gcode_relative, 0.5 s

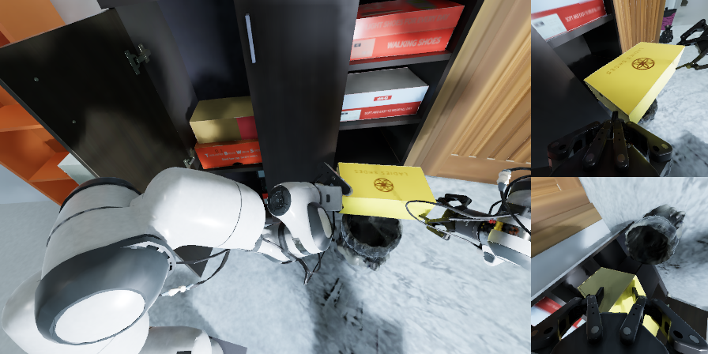R 559 -350 557, 69 46 -56, -72 38 -57, 62. L 546 -55 590, 63 -41 -66, -67 -72 -19, 0. Camera 48 2 1218, 64 25 -73, 24 -96 -12

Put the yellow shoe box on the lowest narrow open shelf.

T1 G91 G1 X25.9 Y-12.3 Z4.4 A-0.7 B-0.1 C-1.7 S62.1
T2 G91 G1 X29.5 Y-1.7 Z4.1 A-0.3 B-1.6 C-0.5 S0.0
